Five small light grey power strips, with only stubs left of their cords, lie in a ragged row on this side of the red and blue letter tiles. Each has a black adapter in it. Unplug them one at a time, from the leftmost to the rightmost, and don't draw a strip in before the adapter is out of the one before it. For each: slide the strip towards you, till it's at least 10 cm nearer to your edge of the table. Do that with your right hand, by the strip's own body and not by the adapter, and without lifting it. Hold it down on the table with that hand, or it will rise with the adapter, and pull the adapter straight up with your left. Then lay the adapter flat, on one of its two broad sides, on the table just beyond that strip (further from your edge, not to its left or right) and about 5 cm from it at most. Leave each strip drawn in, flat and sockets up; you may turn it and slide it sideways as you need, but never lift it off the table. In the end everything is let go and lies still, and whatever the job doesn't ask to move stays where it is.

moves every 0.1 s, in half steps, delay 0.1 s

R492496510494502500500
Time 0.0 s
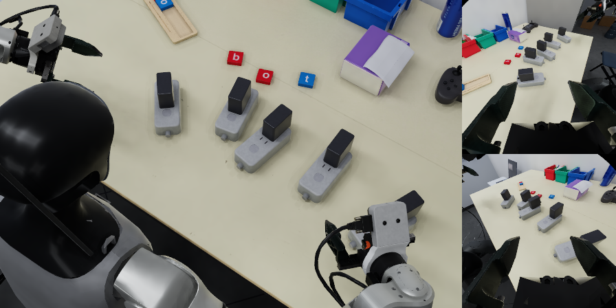C559 R550707343477544587597513519084e518691284 L443700411591541497497499400083e386691371

R487492520487504497500
R474490529484504496500
R468492535484504496500
R462494539484502496500
R458498540484500494500
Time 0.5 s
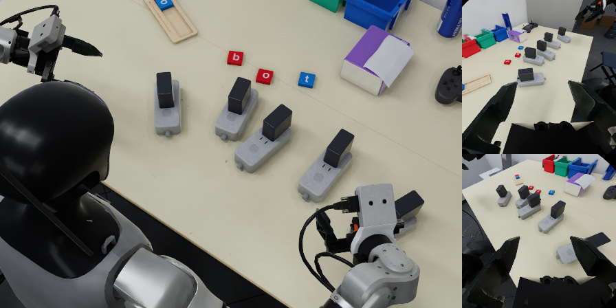C559 R546706348481553583598511515084e519689284 L443700411591541497497499400083e386691371

R454502539484500494500
R452504537484500494500
R452508537484498496500
R452512537484498496500
R452514537484498496500
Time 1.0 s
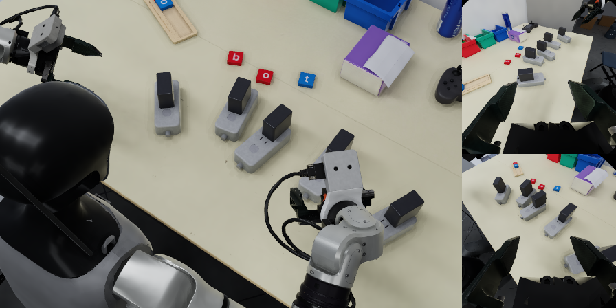C559 R536706358484564576599507515084e522689291 L443700411591541497497499400083e386691371

R449516536483498496500
R449518534483498496494
R449520534482498494494
R451520533484498494494
R453518533484498494500e502498557
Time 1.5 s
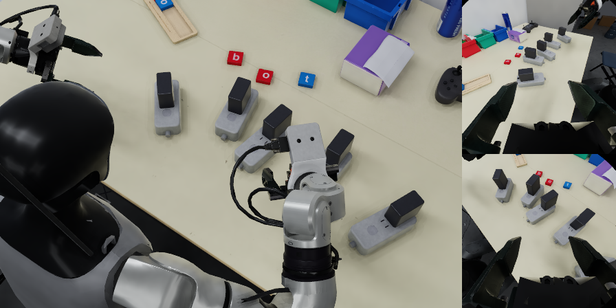C559 R524708367485572568599504517077e523690302 L443700411591541497497499400083e386691371

R466516521489500497500e503490536
R472514513490498501500
R476510512494498501500
R479504514496498499500
R477504514
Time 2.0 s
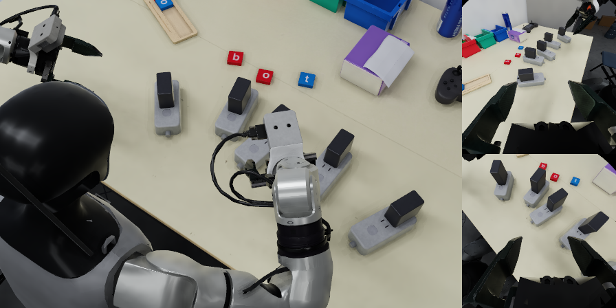C559 R520710371488576564599502516076e524689309 L443700411591541497497499400083e386691371

R477504514496496499500
R477504516
R477504516496498499500
R476504519496498499500
R472504520494496500500
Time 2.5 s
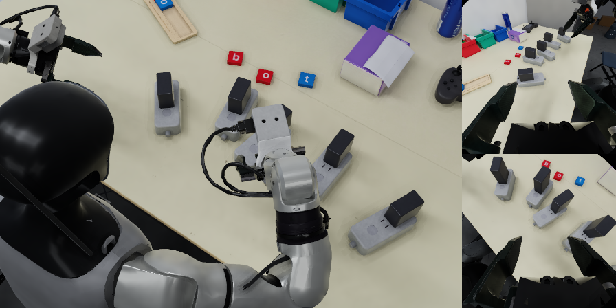C559 R516711374489578562599501517076e524688313 L443700411591541497497499400083e386691371

R472506520494496500495
R472506520496498499495
R470508520496498499500
R467506523496496499500e498484525
R465506525496496499500e498478525
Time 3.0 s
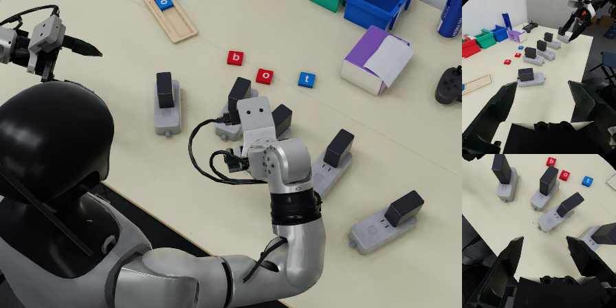C559 R511713378489580559598500518071e522687319 L443700411591541497497499400083e386691371

R462508528496498499500
R451514533494498500500
R446514539493498498500
R442516546493498498500e475482554
R440518548493500498500e469482555
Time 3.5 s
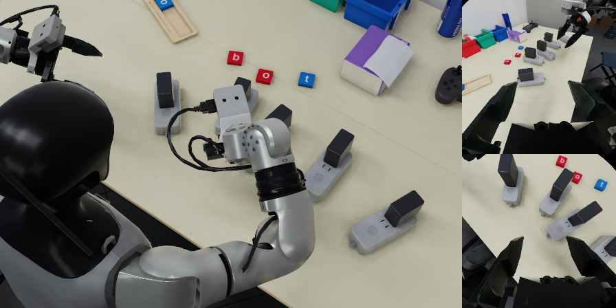C559 R501716385490583555598499520071e519685327 L443700411591541497497499400083e386691371

R452518539495502497500
R448520538
R448518546497502497500
R454512545
R462516545501508496500
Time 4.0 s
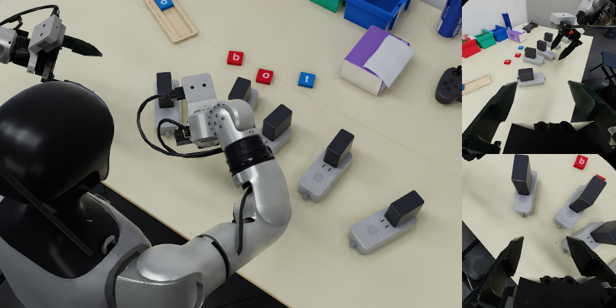C559 R487721395490585551598500520071e510685338 L443700411591541497497499400083e386691371

R456520546503508497500
R456516544506506499500
R466514544508508498500
R469512539510510498500e457512519
R470508537510508498500e459512517
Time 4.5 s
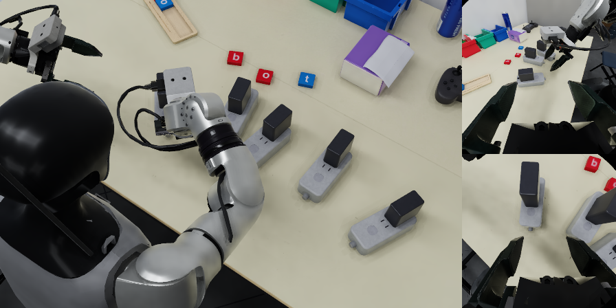C559 R478727402493585553599500513071e501686344 L443700411591541497497499400083e386691371

R477504531510506498500
R484504527510506498500
R483504521508506500500
R484504517508504500500
R485502514506504500500
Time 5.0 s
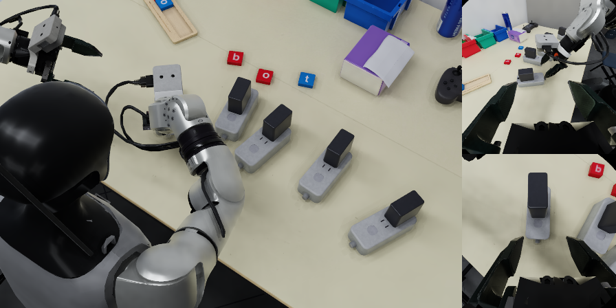C559 R474729407496582557600500507071e495688346 L443700411591541497497499400083e386691371

R483502513506502499500
R483502513506502499500
R483504513508502498500
R488500509506500499500
R491496506
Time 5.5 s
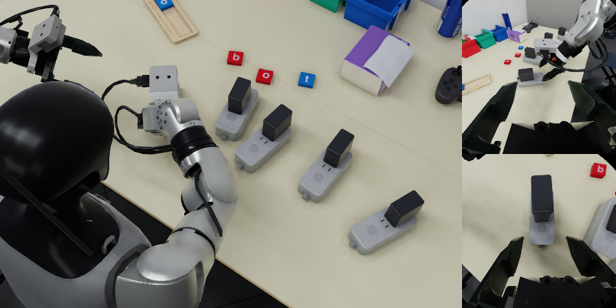C559 R472731408497580560600501504071e493689346 L443700411591541497497499400083e386691371

R493494504
R493494504
R493494504
R493494504
R493494504
R495494503
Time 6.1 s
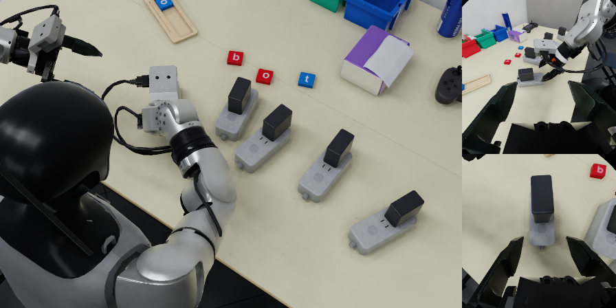C559 R472731409497580560600500504071e493690346 L443700411591541497497499400083e386691371

R497496503
hold
hold
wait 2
R498510507 L492506494501492496500
R496520516 L486510487499484490500
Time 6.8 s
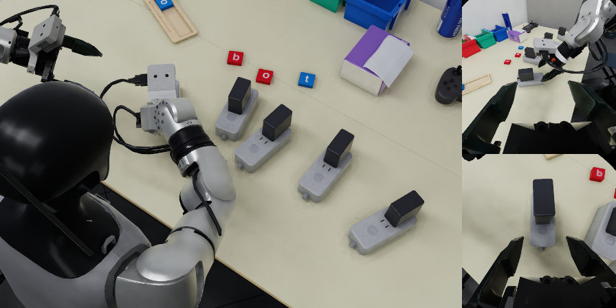C559 R471731410497579561600500505071e492689347 L443701410591541498499498400083e385692368

R499530519 L480518480502478485500
R502536516 L480524478506478484500
R505538511 L475536475508476483500
R507538511 L473540476509476485500
R506526507501502498468 L473548476509476487500
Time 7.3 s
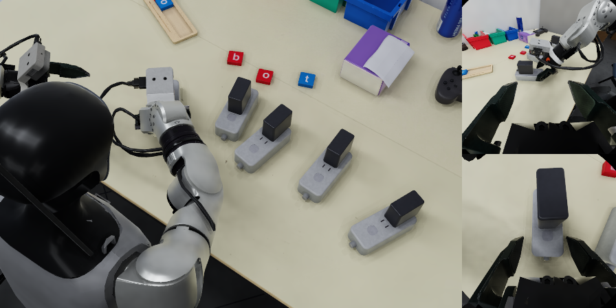C559 R470737413496580561600501505071e487688348 L437708406594531514516496401083e383700356

R507514504501502498468 L473550476510478489500
R504506501500500500482 L475550475508480490500
R506508499500500498489 L473550476508480490500
R491508488498496499489 L483534484505488495500
R478508479498494499489 L494516491
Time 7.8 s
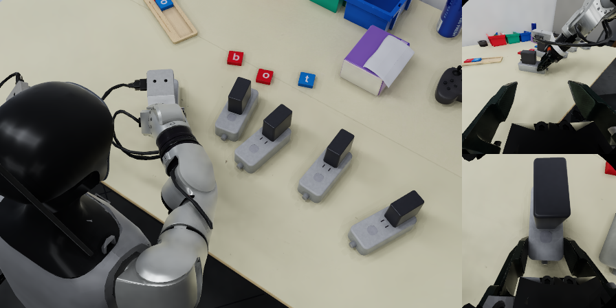C559 R470739414497579562600500505051e486689348 L431720401592521533534499406083e386707341

R462508466498490500490 L499506494
R453508460496488501490 L500504494
R440508451494484501490 L500504494
R435510446494482501490 L503504495
R425510443495480503490 L503502495
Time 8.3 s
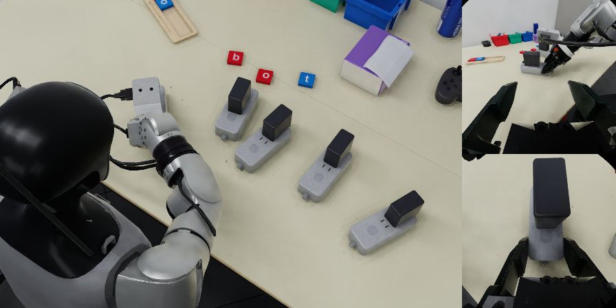C559 R462739407494578562599498512051e487694345 L431720401592521533534500406083e387707340

R427510442494482501490 L501502496
R434510445494484501490
R457510461494488501490
R467510467494490501490
R467510467494490501490
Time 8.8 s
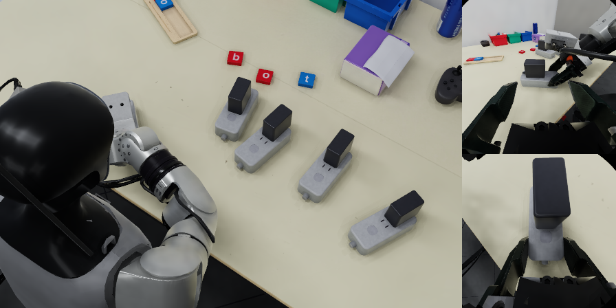C559 R452739400489578561598498521051e485698343 L431720400592521533533500406083e387707340

R462510464495490503490
R467510467494490501490
R472510470494492501490
R475510473492494502490
R475510475493494504490
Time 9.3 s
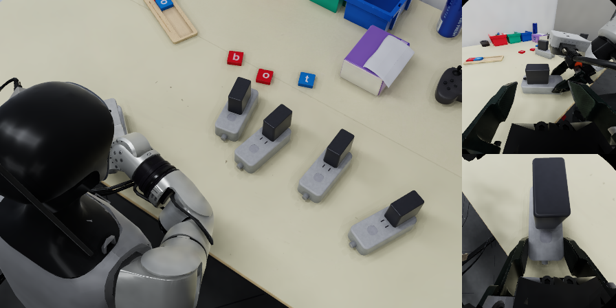C559 R447739397486578561597497525051e484699342 L431720400592521532533500406083e387707340

R480510478493494504490
R489514480492496502490
R492520477488496501490
R492522477488498501490
R492522477488498501490e490512492
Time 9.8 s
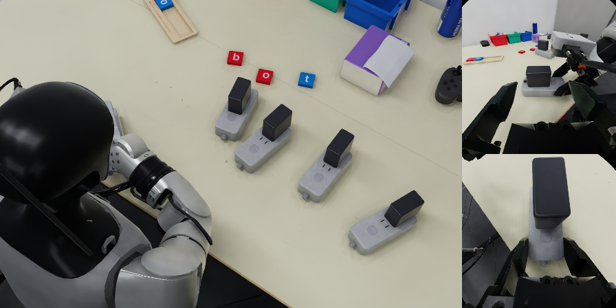C559 R445739396486578560596497526050e483699342 L431720400592521532533500406083e387707340

R495520479488496501490
R497520480490496501490
R499520482491496498490
R499520482491498498490
R499520480489498499490
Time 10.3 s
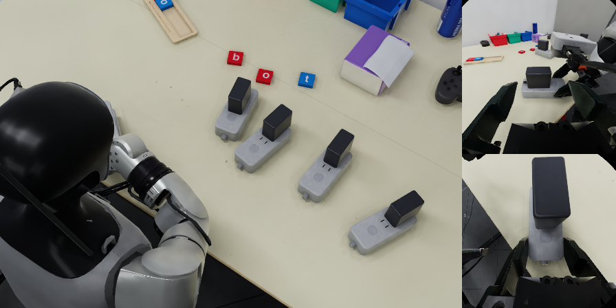C559 R444739395485579560596499527050e482700342 L431720400592521532533500406083e387707340

R499520480489498499490
R499520482492498500490
R499520482492498500490
R499520482492496500490 L515510511
R499520482491496498490 L530522519500502500500
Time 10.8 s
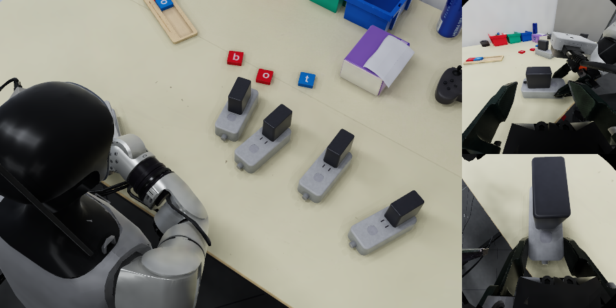C559 R444739395485579560596499526050e482700342 L431720400592521532533500406083e387708340

R499520482491496498490 L539528523499502502495
R499520482491498498490 L536528520499502502495
R499520482491498498490 L535522516499502502494
R499520482491498498490 L535518514
R499520482491496498490 L523510509499500502465
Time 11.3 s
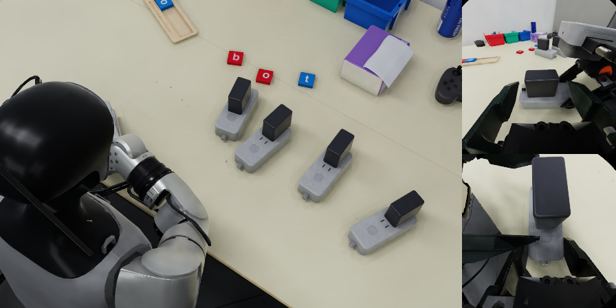C559 R444739395485579560596499526050e482700342 L439724404593520530531500405077e391710345

R499520482491496498490 L509508504499500502467
R499520482491496498490 L502504501498500500481
R499520482491498498490 L502504500498500500488
R499520482491498498490 L502502500498500500488
R499520482491498498490 L502502501498500500488
R499520482491496498490
R499520482492496500490
R499520482491496498490 L502496500
R499520482491498498490 L502488500
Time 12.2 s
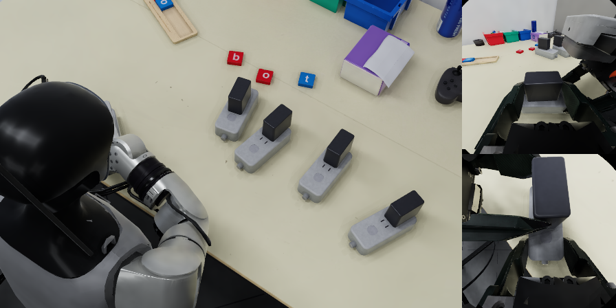C559 R444739395485579560596499526050e482700342 L441725405593521531532500405056e391711346

R499520482491498498490 L502480500
R499520482491498498490 L502476500
R501520481491498498490 L502472501
R502512483492498500490 L504464501505502497490
R502506483492498500490 L502464501
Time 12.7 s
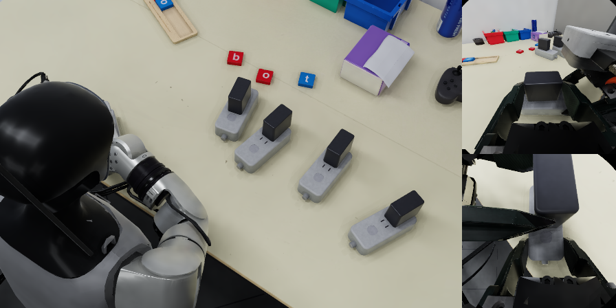C559 R444739395485579559596498527050e482700342 L441722405592523531532498405056e390710346

R500506484490498501490 L500472502
R498508486492498502490 L499484504
R497508488494498501490 L499492504
R497508488 L499492502
R497508488 L499492502
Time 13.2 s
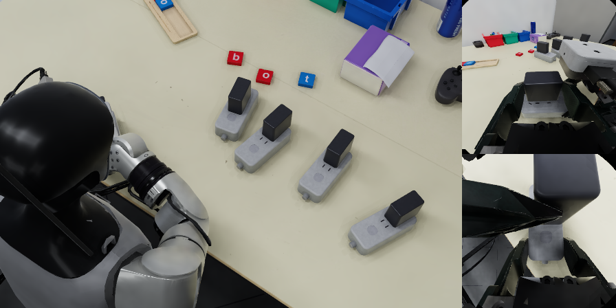C559 R444739394485580558596498528050e482700342 L441720405593523530531499405056e389709346

R497508488 L499492502
R498508490 L499494502
R498506492 L499496502
R499506494
R499506494
